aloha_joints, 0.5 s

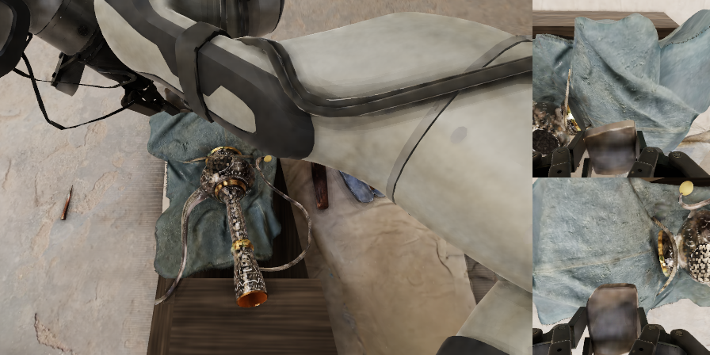R joints 18 17 20 -87 4 111 125, 543 -59 378, 0 20 -98, -100 1 0, 56. L joints -9 20 -30 -92 -18 126 -118, 541 -15 373, 0 -50 -87, 100 0 0, 56. Camera 165 -211 872, 39 4 -92, 1 -100 -4
[-0.162, 0.345, -0.529, -1.600, -0.316, 2.205, -2.057, 0.64, 0.306, 0.297, 0.351, -1.520, 0.071, 1.930, 2.190, 0.63]

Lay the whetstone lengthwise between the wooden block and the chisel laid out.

[-0.160, 0.342, -0.529, -1.600, -0.318, 2.203, -2.056, 0.17, 0.305, 0.299, 0.353, -1.520, 0.077, 1.936, 2.189, 0.82]
